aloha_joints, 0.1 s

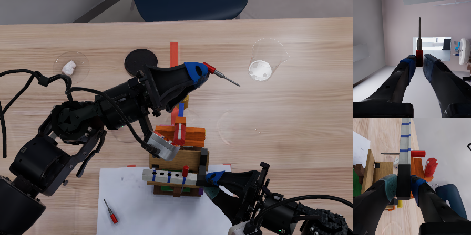R joints -9 50 -34 98 -30 0 32, 228 -55 185, 48 85 -21, 59 -13 80, 15. L joints -41 -30 52 78 41 20 -38, 352 -43 365, 27 -93 26, 23 -20 -95, 8. Camera 125 2 814, 33 -1 -94, -3 -100 0
[-0.710, -0.529, 0.903, 1.367, 0.709, 0.347, -0.659, 0.09, -0.164, 0.874, -0.590, 1.707, -0.532, 0.000, 0.553, 0.16]

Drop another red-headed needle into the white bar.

[-0.772, -0.542, 0.934, 1.351, 0.780, 0.370, -0.750, 0.00, -0.164, 0.874, -0.590, 1.707, -0.532, 0.000, 0.553, 0.00]
